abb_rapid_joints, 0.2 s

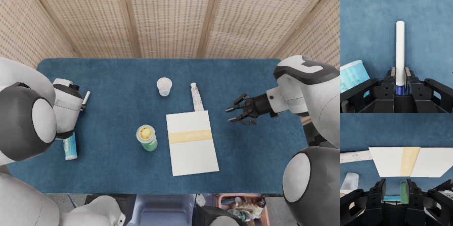R joints 12 19 -26 -125 49 103 -15, 467 -213 141, -21 71 -67, -96 -28 0, 33. L joints 9 22 13 -140 -64 168 42, 441 483 26, 25 -1 -97, -6 -100 0, 13. Camera 170 14 861, 34 4 -94, 15 -99 2
T_ROB_R: MoveAbsJ [11.5,19.0,-25.7,-124.5,49.0,103.0,-15.2], vmax, fine, tool0;
T_ROB_R: g_MoveTo 33.1;
T_ROB_L: MoveAbsJ [9.1,22.2,13.1,-139.6,-64.0,168.3,41.5], vmax, fine, tool0;
T_ROB_L: g_MoveTo 12.8;

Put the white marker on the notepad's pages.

T_ROB_R: MoveAbsJ [12.5,18.0,-25.5,-124.7,48.4,103.9,-14.1], vmax, fine, tool0;
T_ROB_R: g_MoveTo 39.6;
T_ROB_L: MoveAbsJ [4.4,16.0,19.0,-142.9,-53.1,166.0,31.6], vmax, fine, tool0;
T_ROB_L: g_MoveTo 0.2;
